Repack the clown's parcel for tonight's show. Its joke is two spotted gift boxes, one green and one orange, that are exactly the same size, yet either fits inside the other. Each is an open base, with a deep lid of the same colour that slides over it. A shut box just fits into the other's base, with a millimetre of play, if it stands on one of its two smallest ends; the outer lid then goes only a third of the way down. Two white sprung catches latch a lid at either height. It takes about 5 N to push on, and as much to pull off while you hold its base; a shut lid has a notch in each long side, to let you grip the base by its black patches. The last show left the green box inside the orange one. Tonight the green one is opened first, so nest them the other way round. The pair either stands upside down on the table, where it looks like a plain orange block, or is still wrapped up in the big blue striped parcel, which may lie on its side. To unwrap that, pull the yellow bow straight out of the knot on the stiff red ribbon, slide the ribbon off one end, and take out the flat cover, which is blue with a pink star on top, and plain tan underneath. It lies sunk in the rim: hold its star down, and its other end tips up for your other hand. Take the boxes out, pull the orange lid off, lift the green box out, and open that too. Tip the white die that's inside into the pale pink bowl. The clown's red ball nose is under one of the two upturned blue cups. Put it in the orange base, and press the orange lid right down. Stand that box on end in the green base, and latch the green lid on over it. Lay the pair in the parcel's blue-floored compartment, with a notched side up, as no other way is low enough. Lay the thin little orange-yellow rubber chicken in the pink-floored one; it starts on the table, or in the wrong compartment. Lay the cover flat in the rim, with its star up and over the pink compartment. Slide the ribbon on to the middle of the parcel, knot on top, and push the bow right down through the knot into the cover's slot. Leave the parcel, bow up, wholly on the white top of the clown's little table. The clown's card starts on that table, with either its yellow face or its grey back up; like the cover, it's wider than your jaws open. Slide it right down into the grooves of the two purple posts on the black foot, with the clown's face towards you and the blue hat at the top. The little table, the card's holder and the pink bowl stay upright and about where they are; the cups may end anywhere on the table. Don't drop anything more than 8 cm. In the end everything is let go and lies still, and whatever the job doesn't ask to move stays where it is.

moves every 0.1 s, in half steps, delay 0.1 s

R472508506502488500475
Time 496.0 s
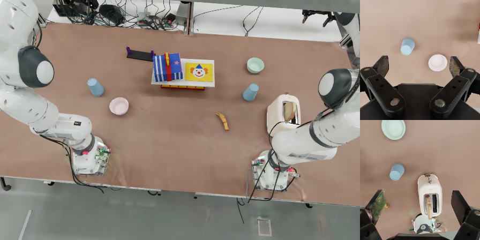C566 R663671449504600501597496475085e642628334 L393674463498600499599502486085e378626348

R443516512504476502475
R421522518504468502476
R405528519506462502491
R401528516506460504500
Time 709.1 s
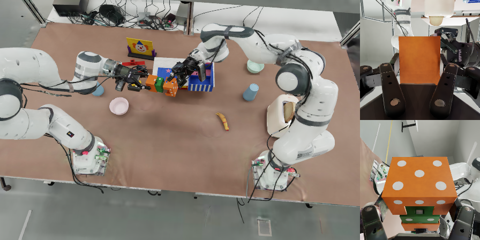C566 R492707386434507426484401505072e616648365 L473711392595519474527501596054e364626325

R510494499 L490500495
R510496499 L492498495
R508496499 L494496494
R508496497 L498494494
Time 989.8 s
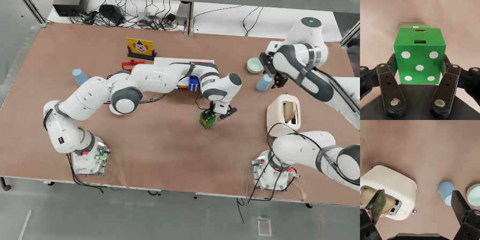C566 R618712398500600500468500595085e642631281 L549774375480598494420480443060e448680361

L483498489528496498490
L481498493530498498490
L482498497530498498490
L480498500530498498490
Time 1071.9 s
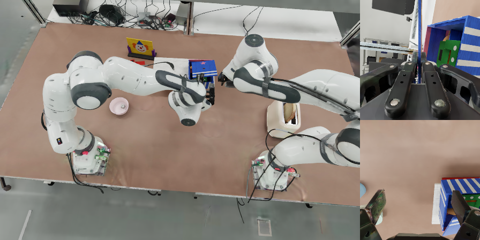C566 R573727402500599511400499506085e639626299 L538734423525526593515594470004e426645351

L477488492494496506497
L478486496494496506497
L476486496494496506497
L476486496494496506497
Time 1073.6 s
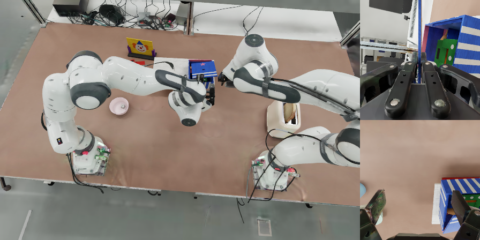C566 R573727402500599511400499506085e639626299 L538735423524529593514594468004e426645351

L482490497
L486498495
L488502495
L490502495
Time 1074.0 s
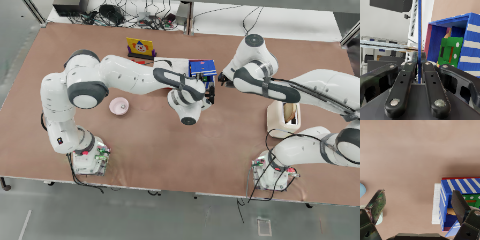C566 R573727402500599511400499506085e639626299 L537733423524529593514594468004e425643351

L490502495
L490502497
L490500497
L492500499
L496500498
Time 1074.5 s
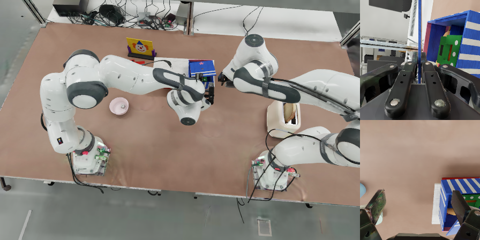C566 R573727402500599511400499506085e639626299 L536733423523529593513594467004e424643351

hold
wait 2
L498500506
L499500514
L501500518
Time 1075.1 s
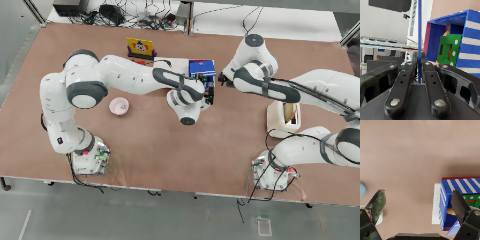C566 R573727402500599511400499506085e639626299 L536733423523529593513593467004e424643351

L504500522
L508498521502504500497
L512498523
L513496519
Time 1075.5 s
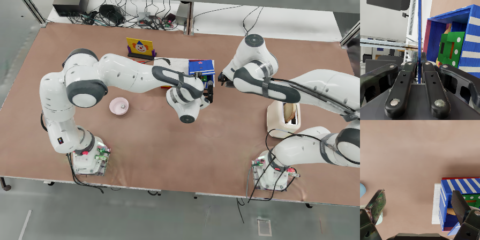C566 R573727402500599511400499506085e639626299 L535734425523531592513593466004e424643352

L515494515504504500497
L517492513504506500497
L517492509504506498497
L517492509504504498497
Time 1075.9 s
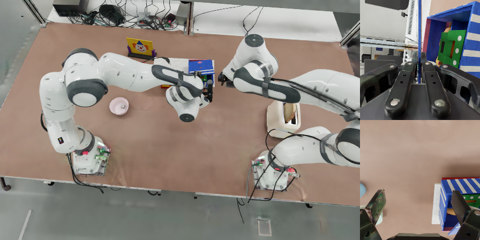C566 R573727402500599511400499506085e639626299 L534734426523531592513593465004e423643352

L517490511506504498497
L517490509506504498497
L517490509506504498497
L517490509506504498497
L517490509506504498497
L517490509506504498497
L515492509504504498497
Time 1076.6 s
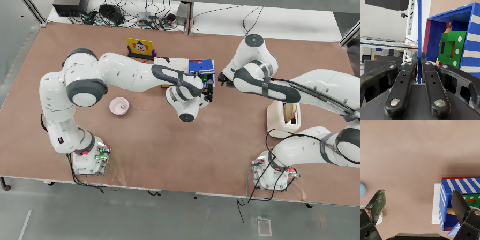C566 R573727402500599511400499506085e639626299 L535734426523531592512593466004e423643353

L513496507
L510502503
L508504501
L508504499
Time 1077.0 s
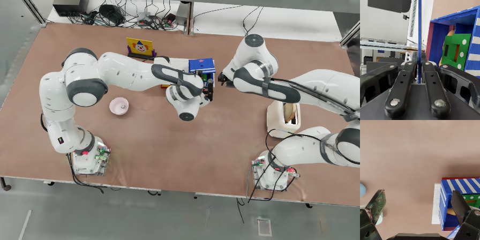C566 R573727402500599511400499506085e639626299 L536732427524530592512593467004e423643353

L508504499
L508504499
L506504500
L506504500
L504506500
L504506500
L504506500
L504506500
L504506500
L504506500
L504506500
L504506500
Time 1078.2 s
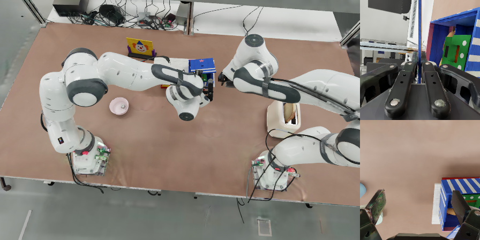C566 R573727402500599511400499506085e639626299 L536732427525530592512593467004e423643353

L504506500
L502504500
hold
hold
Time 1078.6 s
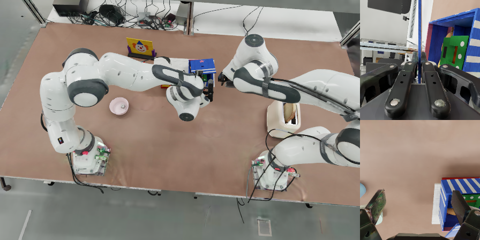C566 R573727402500599511400499506085e639626299 L537733427525530592513593466004e424643353

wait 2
L500504502
L500510502
L500518500
L500522500
L500524500
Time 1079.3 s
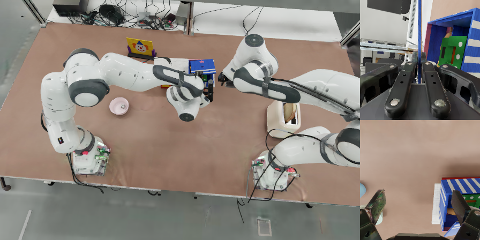C566 R573727402500599511400499506085e639626299 L537735427525530592513593466004e424644353

L500522502
L494518502
L490514501
L484506501
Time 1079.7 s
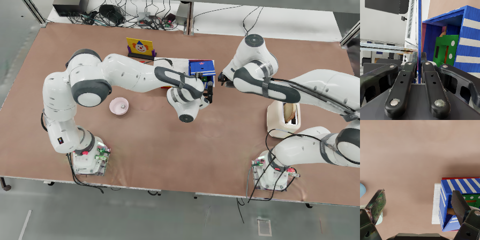C566 R573727402500599511400499506085e639626299 L537738427526530592513593466004e426645354

L478502500
L472498498
L466498499
L462498497
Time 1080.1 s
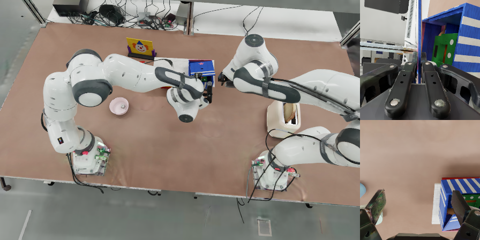C566 R573727402500599511400499506085e639626299 L536739428526530592513593466004e426645354

L458496495502500504497
L459498493503500508497
L459500493503500510497
L459502491503500514497
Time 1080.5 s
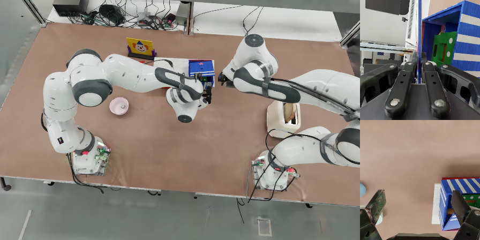C566 R573727402500599512400499506085e639626299 L536740428527529592512594467004e426645354

L461504491501502518497
L463506491502502520497
L465508489502504522497
L469512484503502518497
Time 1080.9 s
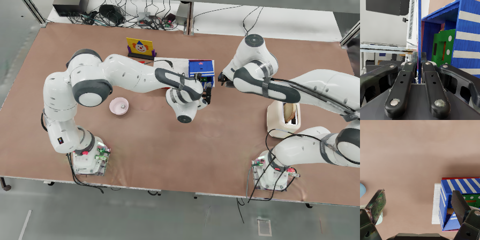C566 R573727402500599512400499506085e639626299 L535740428526529592508594468004e426645354

L472514480505502516497
L476516476507500514497
L482518475509500513496
L490512479511500509496
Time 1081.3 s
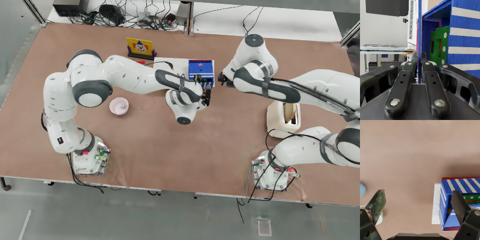C566 R573727402500599512400499506085e639626299 L535741426526528592504595470004e427646353

L495512480513500509497
L496514480513500507496
L498514480512498505497
L499514482514498505496
